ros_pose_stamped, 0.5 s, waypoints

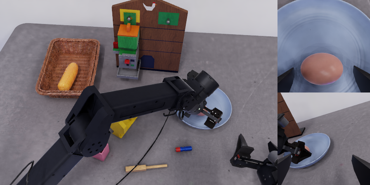R 238 -291 131, 98 9 -20, 2 -95 -32, 88. L 403 -170 33, 46 -35 -82, -60 -80 1, 84. Camera -131 -16 743, 64 5 -77, 9 -100 0
right_pose: {position: {x: 0.2377, y: -0.2906, z: 0.1310}, orientation: {x: -0.769, y: 0.096, z: -0.618, w: 0.133}}
right_gripper: {position: 0.0878}
left_pose: {position: {x: 0.4029, y: -0.1702, z: 0.0327}, orientation: {x: 0.905, y: -0.300, z: 0.284, w: 0.097}}
left_gripper: {position: 0.0838}

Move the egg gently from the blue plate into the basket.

left_pose: {position: {x: 0.4097, y: -0.1736, z: 0.0269}, orientation: {x: 0.905, y: -0.298, z: 0.287, w: 0.099}}
left_gripper: {position: 0.0828}
